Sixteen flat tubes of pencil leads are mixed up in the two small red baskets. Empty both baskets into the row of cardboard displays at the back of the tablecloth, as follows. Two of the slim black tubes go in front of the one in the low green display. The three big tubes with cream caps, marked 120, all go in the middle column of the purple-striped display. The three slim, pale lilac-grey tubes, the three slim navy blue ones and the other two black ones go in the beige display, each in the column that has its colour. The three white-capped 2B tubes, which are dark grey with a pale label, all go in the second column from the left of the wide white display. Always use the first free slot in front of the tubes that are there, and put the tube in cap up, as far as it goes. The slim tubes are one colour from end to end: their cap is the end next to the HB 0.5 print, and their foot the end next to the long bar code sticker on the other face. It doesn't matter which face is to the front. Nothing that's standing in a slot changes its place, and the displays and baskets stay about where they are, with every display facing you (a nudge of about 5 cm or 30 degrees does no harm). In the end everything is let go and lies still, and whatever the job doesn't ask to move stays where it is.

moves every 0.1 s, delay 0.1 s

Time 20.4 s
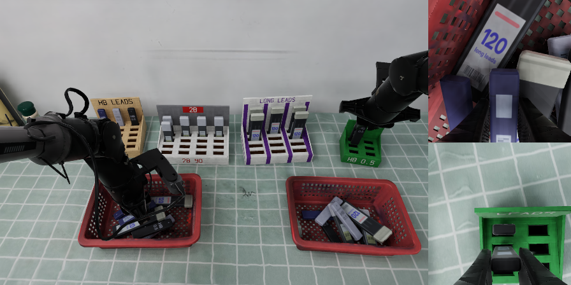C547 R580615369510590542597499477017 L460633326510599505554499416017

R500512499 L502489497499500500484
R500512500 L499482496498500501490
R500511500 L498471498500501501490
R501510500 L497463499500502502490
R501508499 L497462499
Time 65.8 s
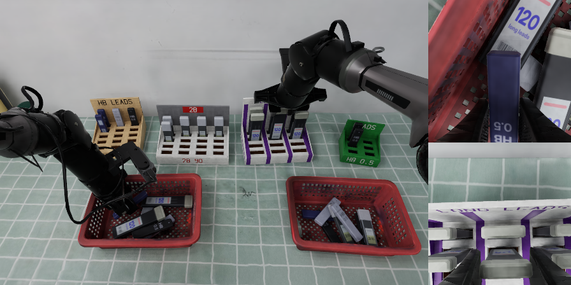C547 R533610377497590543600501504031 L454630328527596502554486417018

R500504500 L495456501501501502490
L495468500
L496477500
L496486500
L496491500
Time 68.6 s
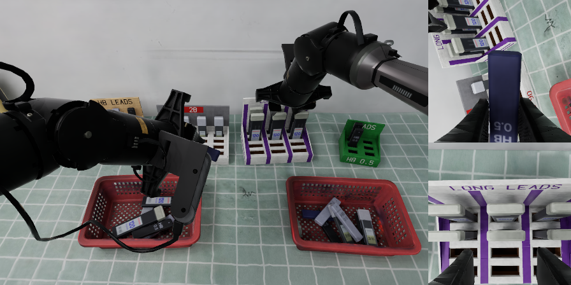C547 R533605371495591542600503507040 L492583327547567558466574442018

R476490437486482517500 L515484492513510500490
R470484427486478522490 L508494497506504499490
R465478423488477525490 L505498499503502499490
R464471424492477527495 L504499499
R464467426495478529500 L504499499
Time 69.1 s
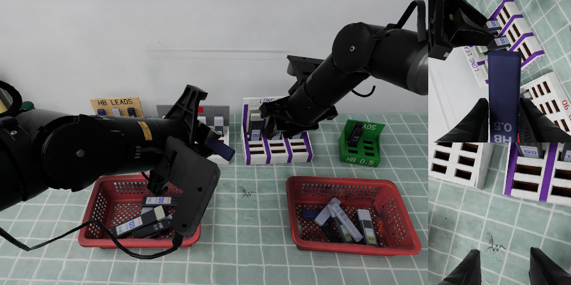C547 R526599348468592524593527524031 L497577324553559561459581458018

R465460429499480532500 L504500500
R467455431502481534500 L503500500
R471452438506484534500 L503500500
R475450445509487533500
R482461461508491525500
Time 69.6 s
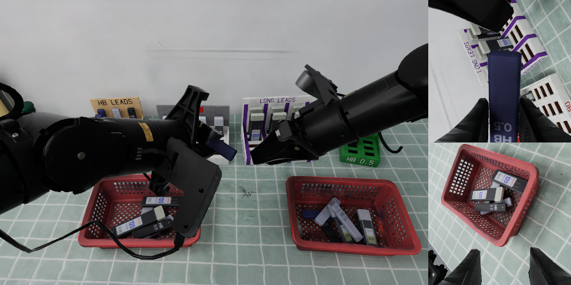C547 R513582318426566510563563545031 L497577324554558561460582459018

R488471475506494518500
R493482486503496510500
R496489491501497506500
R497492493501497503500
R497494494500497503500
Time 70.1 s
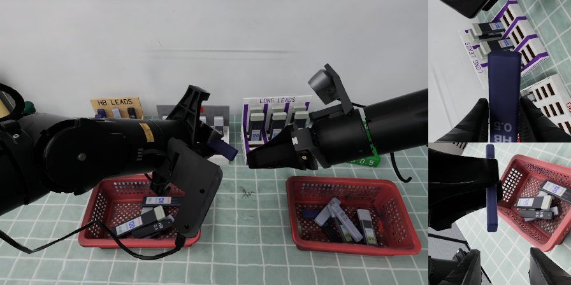C547 R510575311415552511549570551031 L498577324554557561460582459018

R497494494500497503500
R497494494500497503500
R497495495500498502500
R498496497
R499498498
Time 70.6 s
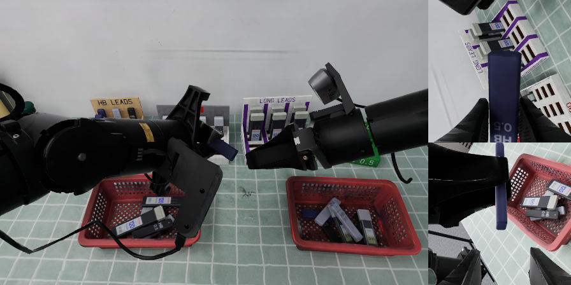C547 R510573310414550509547571552031 L498577324554557561460582459018

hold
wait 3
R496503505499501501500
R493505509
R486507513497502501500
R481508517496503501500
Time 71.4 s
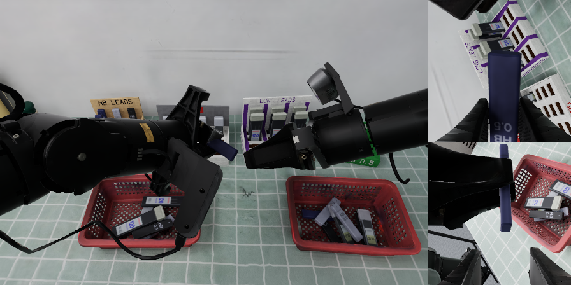C547 R509573310413549509546572552031 L498577324554557561460582459018

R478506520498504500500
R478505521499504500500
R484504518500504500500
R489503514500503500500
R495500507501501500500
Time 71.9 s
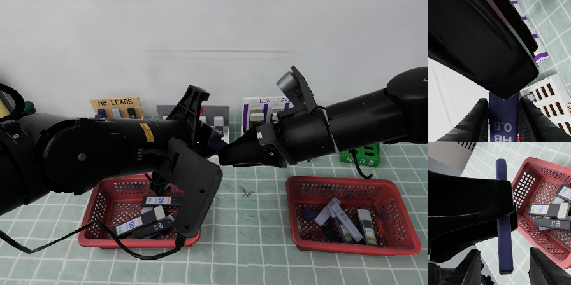C547 R500576314413549507546574549031 L498577324554557561460582459018

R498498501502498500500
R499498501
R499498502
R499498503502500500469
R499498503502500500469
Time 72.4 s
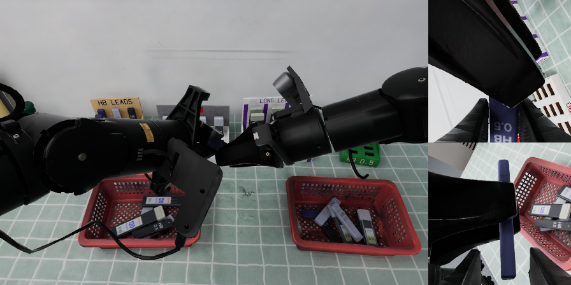C547 R500576314413549507545574549023 L498577324554557561460582459018

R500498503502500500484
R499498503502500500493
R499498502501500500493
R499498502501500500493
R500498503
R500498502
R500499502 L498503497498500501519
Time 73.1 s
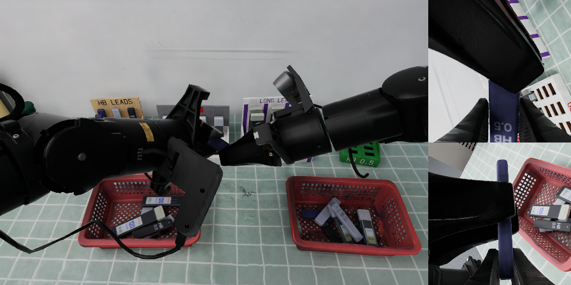C547 R500576314413549507545574550007 L498577324554557562460582460018

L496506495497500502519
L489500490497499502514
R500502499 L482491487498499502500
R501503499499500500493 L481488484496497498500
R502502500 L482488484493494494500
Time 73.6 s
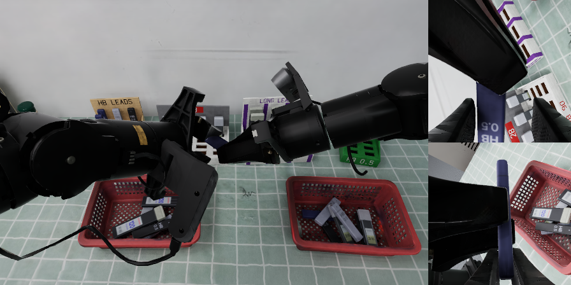C547 R499575314413548507545573552008 L496576322554559561460581457036

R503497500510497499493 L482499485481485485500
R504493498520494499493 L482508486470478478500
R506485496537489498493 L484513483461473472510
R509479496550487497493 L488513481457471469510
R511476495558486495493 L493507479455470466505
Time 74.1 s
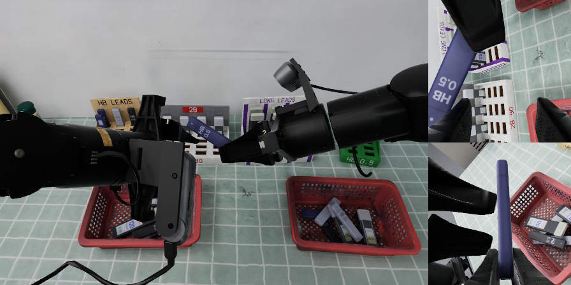C547 R500573313412546511539557572008 L489578315554565553495566425043

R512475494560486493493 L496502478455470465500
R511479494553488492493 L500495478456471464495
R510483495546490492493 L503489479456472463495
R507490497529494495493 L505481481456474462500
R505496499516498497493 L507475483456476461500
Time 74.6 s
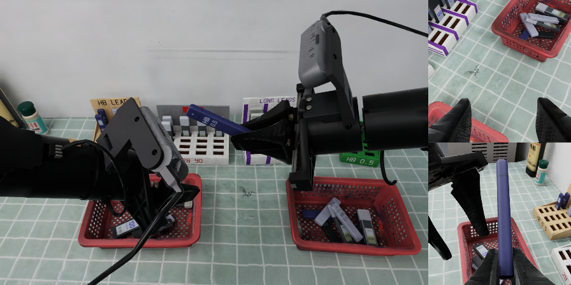C547 R504565312411539525522488597008 L489578307567564538551498414041

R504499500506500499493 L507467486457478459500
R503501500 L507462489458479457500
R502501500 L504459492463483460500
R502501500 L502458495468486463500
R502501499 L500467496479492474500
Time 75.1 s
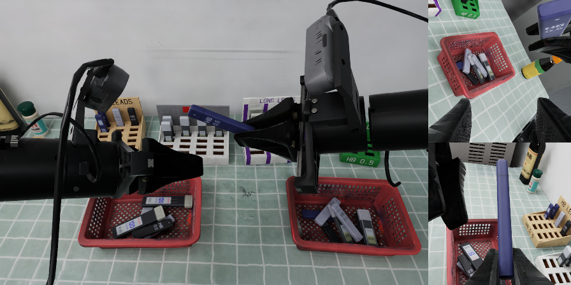C547 R505564312411538527520478596008 L492565305585540533551426457041

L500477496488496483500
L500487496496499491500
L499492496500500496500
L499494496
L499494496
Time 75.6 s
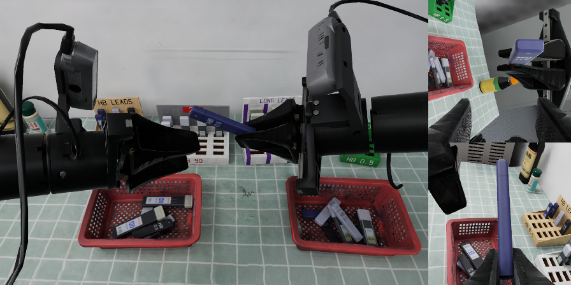C547 R506564312412538527520478595008 L492559305590529534538411474041

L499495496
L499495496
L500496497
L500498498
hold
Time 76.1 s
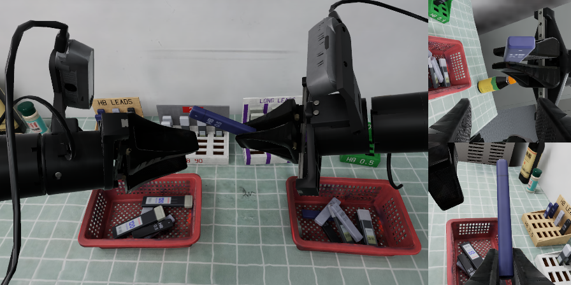C547 R506564312412538527520478595008 L492558304590528534537411473041

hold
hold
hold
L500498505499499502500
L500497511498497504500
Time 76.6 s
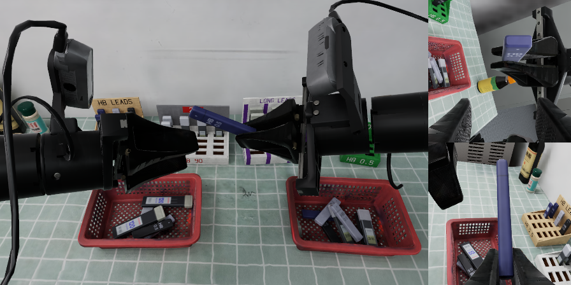C547 R506564312412538527520478595008 L492558304590527534537412472041

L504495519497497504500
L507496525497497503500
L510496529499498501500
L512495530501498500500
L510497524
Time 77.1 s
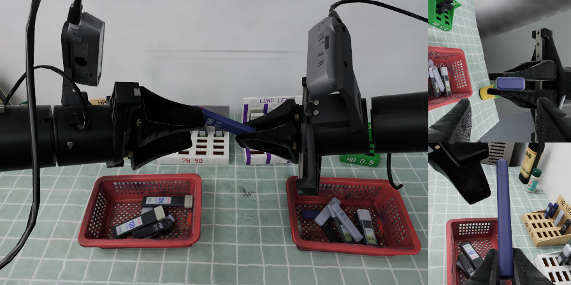C547 R506564312412538527520478595008 L494555311589530535540412474041

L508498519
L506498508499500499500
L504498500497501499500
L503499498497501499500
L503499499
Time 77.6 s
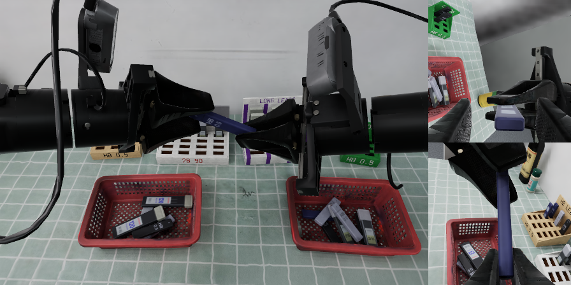C547 R506564312412538527520478595008 L496554315589529536539412474041

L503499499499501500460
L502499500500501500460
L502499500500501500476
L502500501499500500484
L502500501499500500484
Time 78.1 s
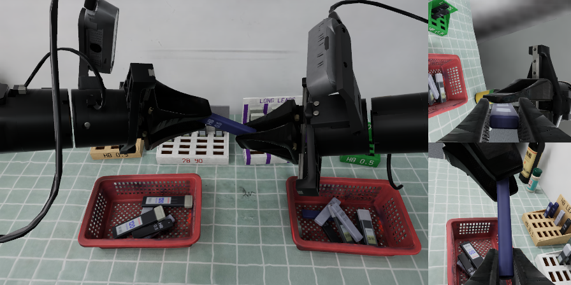C547 R506564312412538527520478595008 L496554315589529534538411475017

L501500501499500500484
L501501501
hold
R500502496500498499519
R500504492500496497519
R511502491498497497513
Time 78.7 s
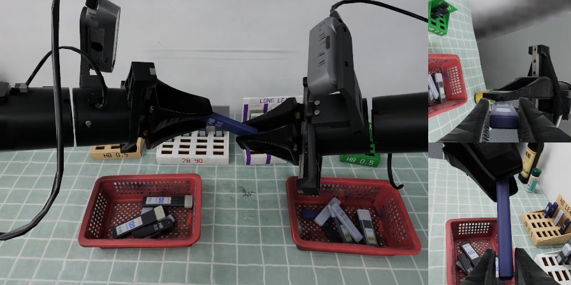C547 R506564312412538528521478595018 L496554315590529534538411475017

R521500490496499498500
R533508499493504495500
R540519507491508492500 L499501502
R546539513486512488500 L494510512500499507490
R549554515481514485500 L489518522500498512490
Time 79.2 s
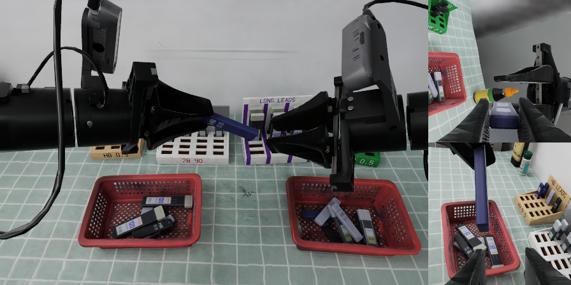C547 R517566314416544532527483595025 L497554315590529534538411476017

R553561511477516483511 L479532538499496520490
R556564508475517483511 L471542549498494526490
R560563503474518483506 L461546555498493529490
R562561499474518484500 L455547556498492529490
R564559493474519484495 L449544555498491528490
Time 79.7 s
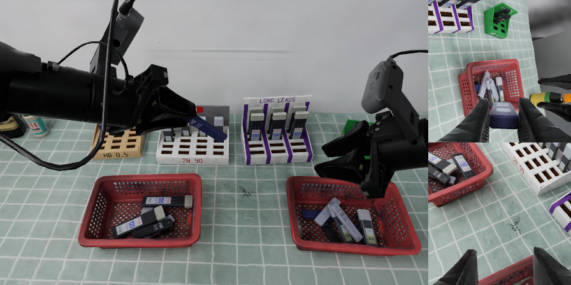C547 R541588319438570534549501587036 L488569331575556535564426479017

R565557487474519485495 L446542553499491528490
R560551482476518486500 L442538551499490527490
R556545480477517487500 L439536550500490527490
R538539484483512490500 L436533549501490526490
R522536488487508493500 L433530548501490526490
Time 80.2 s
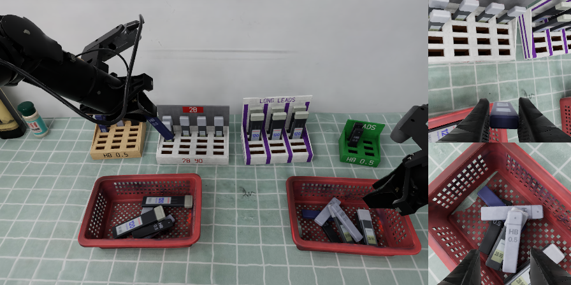C547 R565606315461589523572514568032 L466587352545580539589456488017

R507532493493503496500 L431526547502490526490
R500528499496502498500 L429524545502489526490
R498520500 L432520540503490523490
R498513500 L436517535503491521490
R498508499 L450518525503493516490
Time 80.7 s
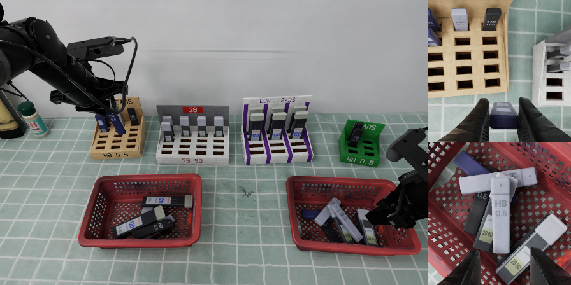C547 R568616313466592518577516562032 L440600369510590542599489499017

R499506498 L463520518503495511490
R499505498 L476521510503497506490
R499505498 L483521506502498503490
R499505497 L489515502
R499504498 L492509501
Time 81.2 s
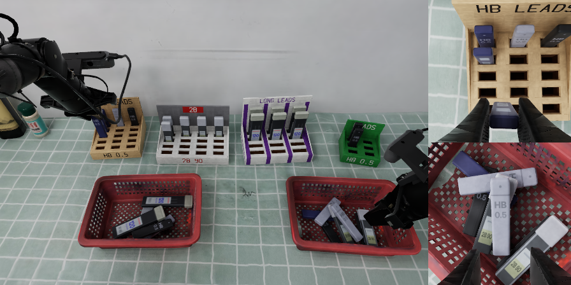C547 R567617314466592518577516562032 L429609374498590543600501504017

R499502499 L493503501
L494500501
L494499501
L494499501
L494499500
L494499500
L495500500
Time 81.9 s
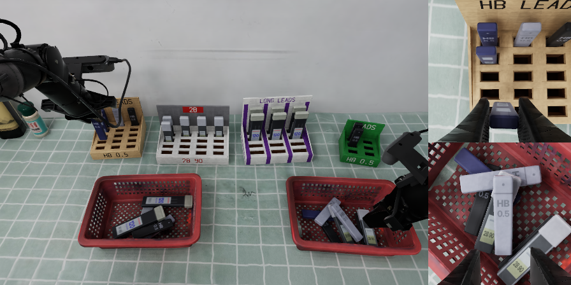C547 R567618313466593517576516562032 L428611374497590543600501504017

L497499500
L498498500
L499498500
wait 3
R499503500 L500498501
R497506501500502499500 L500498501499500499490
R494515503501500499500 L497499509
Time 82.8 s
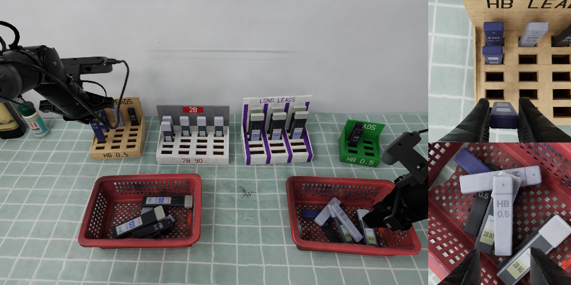C547 R567618313467593517576516562032 L427611374497590544600502504017

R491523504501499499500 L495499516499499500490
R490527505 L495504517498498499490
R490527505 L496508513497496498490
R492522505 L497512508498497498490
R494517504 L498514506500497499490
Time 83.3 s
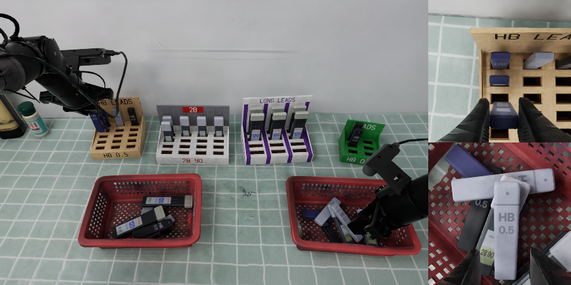C547 R563627315468593517576515564032 L425610381496590544600501505017

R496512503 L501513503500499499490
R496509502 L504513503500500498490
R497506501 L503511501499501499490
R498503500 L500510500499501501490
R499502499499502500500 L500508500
